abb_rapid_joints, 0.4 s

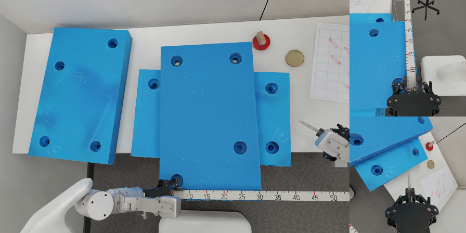R joints 90 70 -106 -92 43 24 26, 541 -321 198, 56 27 -78, 78 -48 40, 8. L joints -83 54 109 -100 -51 13 -39, 374 73 152, 0 -68 -73, -100 0 0, 24. Camera 460 4 894, 19 11 -98, 0 -99 -11
T_ROB_R: MoveAbsJ [90.4,69.9,-106.4,-92.2,43.2,24.1,26.4], vmax, fine, tool0;
T_ROB_R: g_MoveTo 7.6;
T_ROB_L: MoveAbsJ [-83.2,54.3,109.0,-100.0,-51.4,12.6,-39.0], vmax, fine, tool0;
T_ROB_L: g_MoveTo 24.0;

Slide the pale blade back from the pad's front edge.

T_ROB_R: MoveAbsJ [87.1,70.1,-104.8,-84.0,52.3,21.8,23.6], vmax, fine, tool0;
T_ROB_R: g_MoveTo 0.0;
T_ROB_L: MoveAbsJ [-84.7,52.9,108.5,-90.2,-50.8,6.9,-48.6], vmax, fine, tool0;
T_ROB_L: g_MoveTo 0.0;
